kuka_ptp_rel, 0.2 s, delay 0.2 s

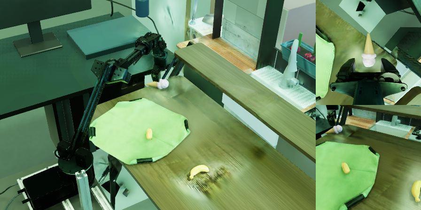R joints 29 49 -46 1 77 79, 432 248 75, 16 9 -98, 76 62 18, 56. Camera -239 -826 918, 41 67 -62, 85 -53 0

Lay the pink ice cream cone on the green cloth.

PTP_REL {A1 -0.02, A2 0.09, A3 -0.07, A4 0.00, A5 0.04, A6 0.06}
